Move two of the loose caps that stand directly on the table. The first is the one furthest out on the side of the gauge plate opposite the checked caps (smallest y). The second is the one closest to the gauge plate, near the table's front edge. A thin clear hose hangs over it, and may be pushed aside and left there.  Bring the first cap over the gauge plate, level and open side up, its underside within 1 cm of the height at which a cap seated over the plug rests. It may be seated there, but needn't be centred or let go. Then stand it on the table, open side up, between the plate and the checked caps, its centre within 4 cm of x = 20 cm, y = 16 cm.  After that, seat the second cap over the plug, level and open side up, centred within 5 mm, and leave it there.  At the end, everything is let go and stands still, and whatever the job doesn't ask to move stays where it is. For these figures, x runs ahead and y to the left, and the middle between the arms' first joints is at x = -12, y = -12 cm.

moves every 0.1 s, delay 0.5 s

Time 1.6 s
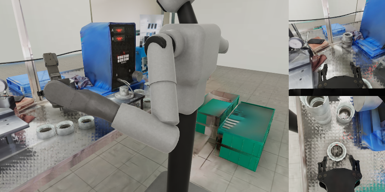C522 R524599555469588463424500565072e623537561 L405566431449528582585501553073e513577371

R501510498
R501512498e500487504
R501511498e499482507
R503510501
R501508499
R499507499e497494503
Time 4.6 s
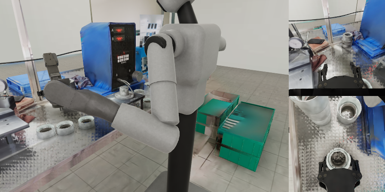C522 R521610551469588464425500566067e620535564 L405566431449528582585501553073e513577371

R497495498e500498501
R492484493500500501490e498495503
R486469485500499502490e496492505
R484458479e494490507
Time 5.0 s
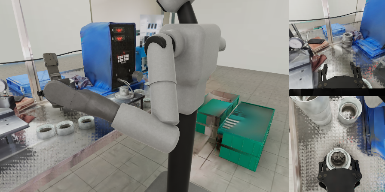C522 R521609550469588463424501565067e619535565 L405566431449528582585501553073e513577371

R487452474500498502490e493488507
R492451472500498502490e495486506
R498456473501498500490e495486505
R503464475502498499490e496487504
R505473480e498489503
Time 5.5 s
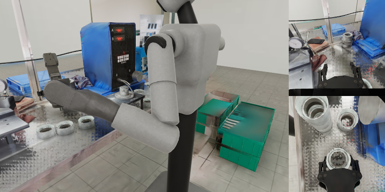C522 R517599545469587463424501565067e618533566 L405566431449528582585501553073e513577371

R504484488e500493501
R502494496e499497501
R500498500
hold
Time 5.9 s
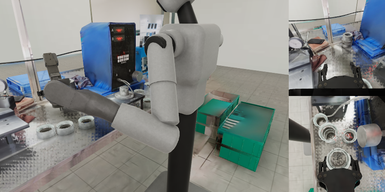C522 R516582533470587462423501564067e616528568 L405566431449528582585501553073e513577371

hold
hold
R496498498499500501490e496504502
R485495491496500503490e489511504
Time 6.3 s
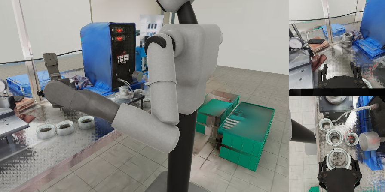C522 R517578530470587462422500563067e616526569 L405566431449528582585501553073e513577371

R470490481491500506490e479517508
R458484471488500508490e468520511
R450479463487499508490e456521513
R447477453487496507490e444517513
R449477446489494505490e434508512
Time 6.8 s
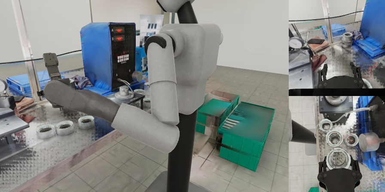C522 R514577529468586460422500563067e612528570 L405566431449528582585501553073e513577371

R454481442493492502490e427496508
R461489441499491499490e423483503
R470498444505492497490e424471497
R478507451510493496490e430462490
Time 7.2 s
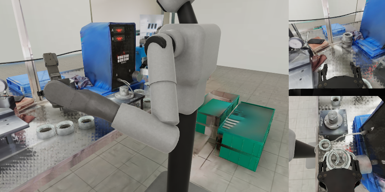C522 R495569513460573444421504562067e595534574 L405566431449528582585501553073e513577371

R484516463514494495490e438457484
R488521477517495496490e449456480
R490520489517497497490e461460480
R492516497514499498490e473469482
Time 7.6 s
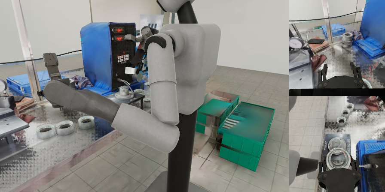C522 R478564489467570437415508553067e567530575 L405566431449528582585501553073e513577371

R494510501509500499490e485481489
R497504502504500500490e495492496
R499501502
hold
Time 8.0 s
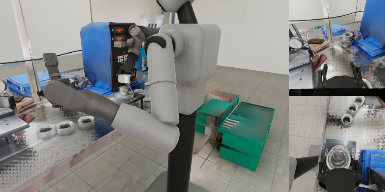C522 R474572477477584451412503548067e545516569 L405566431449528582585501553073e513577371

hold
hold
R499503501
R500507500
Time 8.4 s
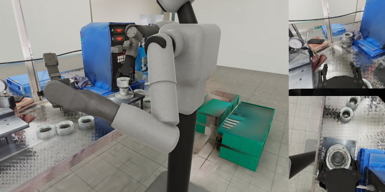C522 R472575477477588458412501548067e540510566 L405566431449528582585501553073e513577371

R501510500
R501510499e500489498
R501507500e500483497
R500505502
R500506500
R500507499
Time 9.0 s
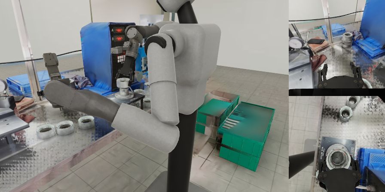C522 R472577478477588458412500548067e540509566 L405566431449528582585501553073e513577371

R500507499
R500504499e499491498
R500504499e499490497
R499504501
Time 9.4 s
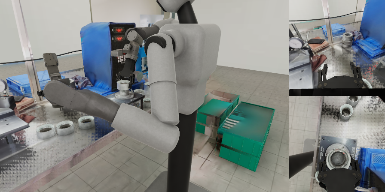C522 R472579478477588458412500548067e540507565 L405566431449528582585501553073e513577371

R500505500
R500505499
R500505499
R500505499
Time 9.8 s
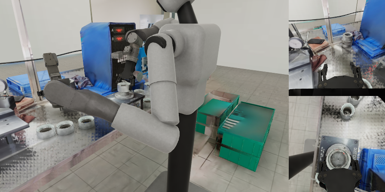C522 R472581478477588458412500548067e539506565 L405566431449528582585501553073e513577371

R499505500
R499505500e499496498
R500505499e498496498
R499504500
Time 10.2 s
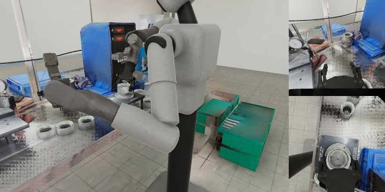C522 R473583478477588458412500548067e539506564 L405566431449528582585501553073e513577371

R500504500
R500504499
R499502500
R499501499
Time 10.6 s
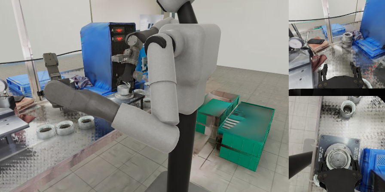C522 R472585478477588458412500548067e539506564 L405566431449528582585501553073e513577371

hold
hold
hold
hold
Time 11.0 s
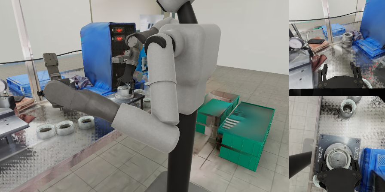C522 R473586478477588458412500548067e539506564 L405566431449528582585501553073e513577371

hold
R500488500e502500502
R500465500e506499504
R499458500e507498505
R498475498e504499503
R500493499
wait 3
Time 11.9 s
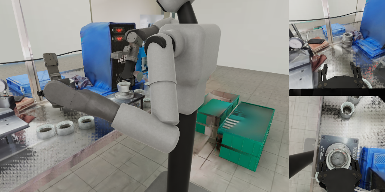C522 R472577478477588458412500548067e539506565 L405566431449528582585501553073e513577371

R492499497500501500490e494502497
R471500489500504501490e479507485
R449501476500508502490e462514471
R441501463500509501490e453519458
R446502456499509499490e455521452
R459503458498508498490e465519455
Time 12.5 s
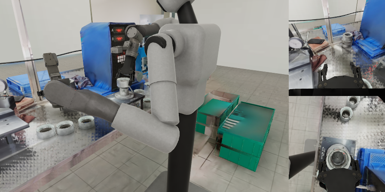C522 R471575477477588458413500548067e537507562 L405566431449528582585501553073e513577371

R477502471498505498490e479513470
R491501487e492505487
R497500498
hold
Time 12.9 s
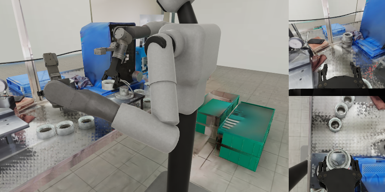C522 R449576465471588462419498559067e524512551 L405566431449528582585501553073e513577371

hold
hold
R496520499e498506497
R492565497e495521490
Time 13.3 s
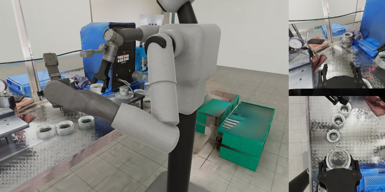C522 R443576458470588462422501563067e517517541 L405566431449528582585501553073e513577371

R496600498e493534485
R504587500e495530486
R505541500e498514493
R502509499
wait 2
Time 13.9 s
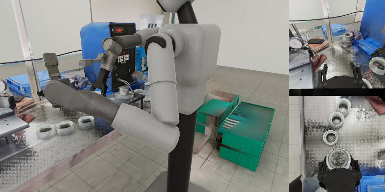C522 R440598457469587462422500563067e516521539 L405566431449528582585501553073e513577371

hold
R500502499
R500504499
R500505500
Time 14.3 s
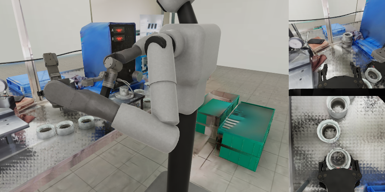C522 R441608457470588462422501563067e515527537 L405566431449528582585501553073e513577371

R500503501501500500514
R500501500501500500506e501505501
Re501505501
hold
R500501502
R500501502
hold
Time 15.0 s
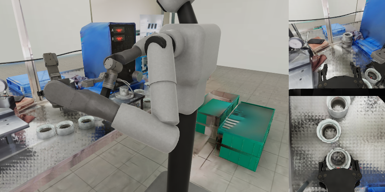C522 R441609457470588463422500563070e515527536 L405566431449528582585501553073e513577371

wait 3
R499480503e501492505
R498435507499501500500e504473513
R500397508e507457518
R501408506500499503500e507462514
R501455500500498503500e503482505
R502490498
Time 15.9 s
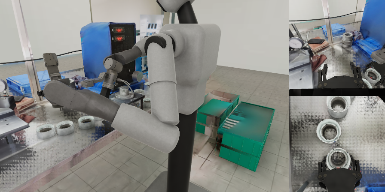C522 R441608457471588463422501563071e516525538 L405566431449528582585501553073e513577371

hold
hold
hold
hold
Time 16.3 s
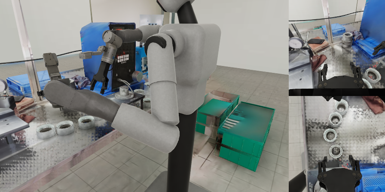C522 R442576460470588462422500563071e517515542 L405566431449528582585501553073e513577371

R504500502e501498502
R512499511502499499500e506494510
R523498522504498499500e513488519
R536497531506498498500e521482527
R547498538507498497500e528479532
R556498540507497496500e535477534
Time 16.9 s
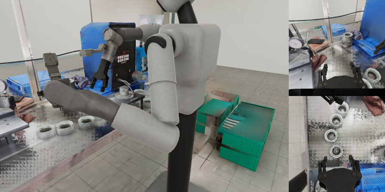C522 R443576460470588462422500563071e519514544 L405566431449528582585501553073e513577371

R564499541508497496500e541476533
R569500538508498496500e545477530
R570501533507498495500e546481526
R566502528506498495500e544485521
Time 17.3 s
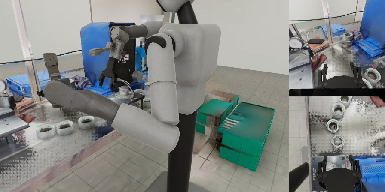C522 R457575471474591467420499560071e527508553 L405566431449528582585501553073e513577371

R558502521504498496500e539488516
R545502515503498497500e531492511
R527502509502499498500e518495506
R511501503e507498502
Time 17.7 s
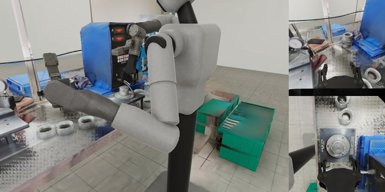C522 R485575486482595476418499557071e543500565 L405566431449528582585501553073e513577371

R503500501
hold
hold
hold
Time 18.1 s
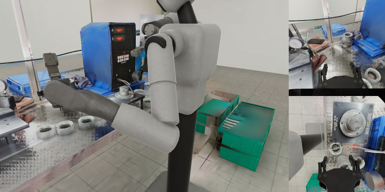C522 R503576493487597480417500555071e555496571 L405566431449528582585501553073e513577371

R495516495e489502496
R486551486e465511488
R487580481e449520481
R497571486e459519482
R503535495e481510491
R501508500
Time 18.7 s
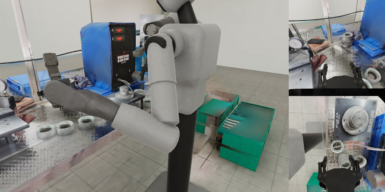C522 R502578492486597480417499556071e553497570 L405566431449528582585501553073e513577371

hold
hold
hold
R501501500500498500500
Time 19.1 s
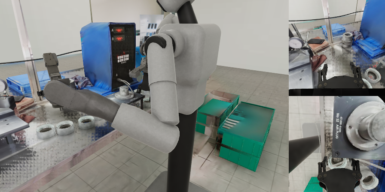C522 R500602487487597480417501555071e541502565 L405566431449528582585501553073e513577371

R503502501500496500500
R503505501500497500500
R502507501e496492495
R503507500500499499500e495490494
R502506502
R500506501
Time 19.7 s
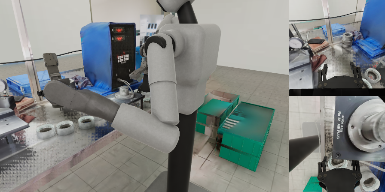C522 R500603487488597480415500553071e540502564 L405566431449528582585501553073e513577371

R501506501
R501506501
R501504502
R502502504
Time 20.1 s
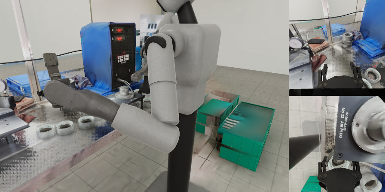C522 R500605487488597480414500552071e539500563 L405566431449528582585501553073e513577371

R502501504e503494500
R503500503e503494500
R504500504
R503501503
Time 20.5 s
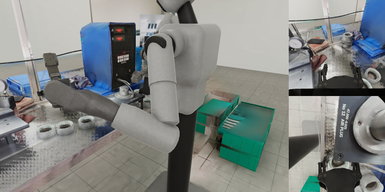C522 R501607488488597480414500551071e539501563 L405566431449528582585501553073e513577371

R503501503
R503500504
R504500505
R504501505
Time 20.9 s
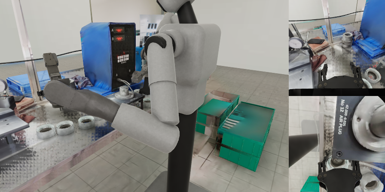C522 R501607489488597480414500552071e540500564 L405566431449528582585501553073e513577371

R503501504
R502500502500500500460
R502500501500500500460
R501500500500500500460
